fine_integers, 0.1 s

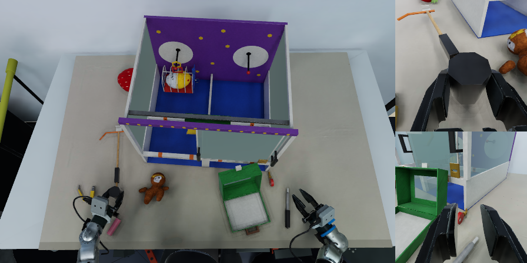R 239 -329 103, 85 53 -1, 53 -85 0, 29. L 274 284 45, 89 -32 -33, -34 -94 1, 38. Camera 75 -10 1044, 39 1 -92, -2 -100 -1
23869,-32884,10286,-19132,-5494,-18908,2913,27425,28402,4509,23750,-4007,16728,3777

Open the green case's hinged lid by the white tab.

23887,-32898,10282,-19132,-5495,-18905,3000,28703,28280,3136,24100,-3804,16427,0
